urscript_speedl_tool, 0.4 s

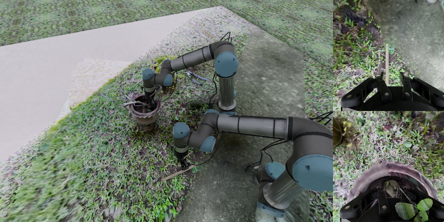R -115 995 868, 0 100 0, 38 0 -92, 44. L 90 961 380, 7 99 -15, 40 -17 -90, 54. Camera 1130, 0 78 63, 100 0 0

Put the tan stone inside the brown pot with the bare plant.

speedl(in_tool([0.001, 0.002, -0.001, 0.00, 0.00, 0.00]), a=5) # right
rq_move(242) # right
speedl(in_tool([0.000, 0.000, 0.000, 0.00, 0.00, 0.00]), a=5) # left
rq_move(99) # left
